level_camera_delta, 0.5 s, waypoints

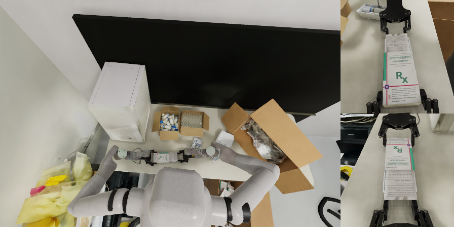R 83 1144 203, -83 56 -3, -3 0 100, 44. L -95 1138 195, 82 58 2, 3 0 -100, 70. Camera 1164, 1 90 44, 100 -2 0

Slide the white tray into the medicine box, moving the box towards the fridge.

R475499500500500500488 L500500500500500500487
